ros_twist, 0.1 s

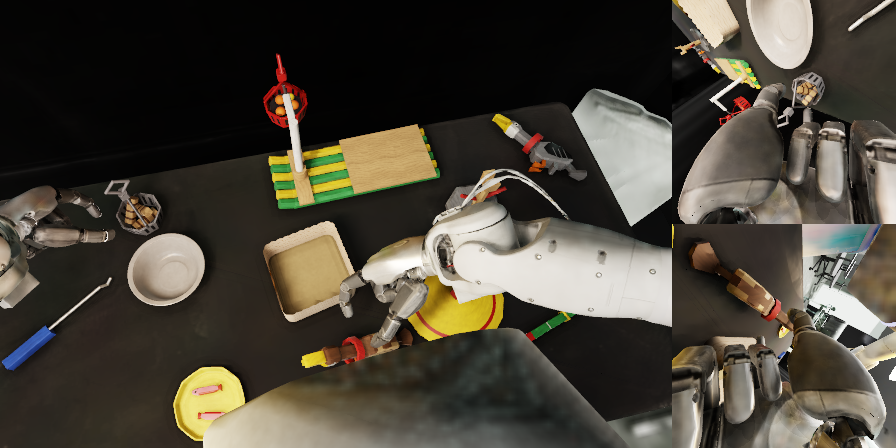R 325 -42 82, -56 40 -72, -82 -37 43, 57, tips -61 -56 203, -58 -125 203, -28 -75 100, -8 -78 94, 10 -86 82. L 556 344 109, 3 -50 -86, 84 49 -26, 47, tips -50 68 197, -49 125 198, -26 77 97, -6 80 93, 13 86 84. Camera 180 34 788, 41 -8 -91, -20 -98 0

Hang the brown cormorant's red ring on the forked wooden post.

right_twist: {linear: {x: -0.063, y: 0.056, z: -0.094}, angular: {x: 0.02, y: -0.01, z: -0.01}}
right_gripper: {position: 0.060}
right_thumb: {thumb_x: 0.000, thumb_y: 0.000, thumb_z: 0.000}
right_index: {index_x: 0.000, index_y: 0.000, index_z: 0.000}
right_middle: {middle_x: 0.000, middle_y: 0.000, middle_z: 0.000}
right_ring: {ring_x: 0.000, ring_y: 0.000, ring_z: 0.000}
right_little: {little_x: 0.000, little_y: 0.000, little_z: 0.000}
left_twist: {linear: {x: 0.000, y: 0.000, z: 0.000}, angular: {x: 0.00, y: 0.00, z: 0.00}}
left_gripper: {position: 0.049}
left_thumb: {thumb_x: 0.000, thumb_y: 0.000, thumb_z: 0.000}
left_index: {index_x: 0.000, index_y: 0.000, index_z: 0.000}
left_middle: {middle_x: 0.000, middle_y: 0.000, middle_z: 0.000}
left_ring: {ring_x: 0.000, ring_y: 0.000, ring_z: 0.000}
left_little: {little_x: 0.000, little_y: 0.000, little_z: 0.000}
